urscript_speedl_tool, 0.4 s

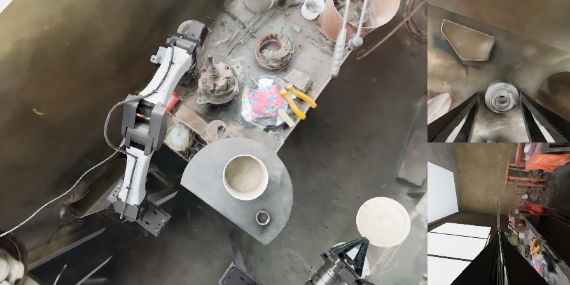R 337 667 -160, 68 -8 72, 12 99 0, 3. L -111 963 344, -21 97 8, 32 -1 95, 67. Camera 982, 0 99 10, 100 0 0

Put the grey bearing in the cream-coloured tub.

speedl(in_tool([0.000, 0.000, 0.000, 0.00, 0.00, 0.00]), a=5) # right
rq_move(255) # right
speedl(in_tool([-0.001, 0.001, 0.024, 0.00, -0.01, 0.00]), a=5) # left
rq_move(80) # left
